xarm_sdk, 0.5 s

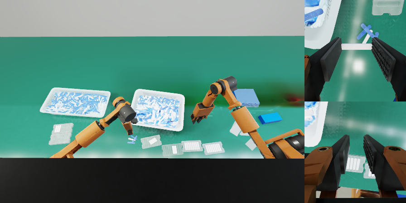R 430 -263 134, 0 0 -100, 19 -98 0, 21. L 388 133 109, 3 -2 -100, -98 -21 -3, 44. Base. Camera 60 0 944, 53 0 -85, 0 -100 0
right.set_servo_cartesian([430.4, -263.0, 134.1, -179.9, 0.1, 11.0])
right.set_gripper_position(244)
left.set_servo_cartesian([388.5, 133.5, 108.9, -178.5, -1.6, -77.9])
left.set_gripper_position(519)
base.move(0.0, 0.0, 0.0)

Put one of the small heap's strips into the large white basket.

right.set_servo_cartesian([430.7, -263.3, 134.0, -180.0, 0.1, 11.0])
right.set_gripper_position(260)
left.set_servo_cartesian([416.4, 122.7, 109.4, -178.4, -1.9, -75.1])
left.set_gripper_position(470)
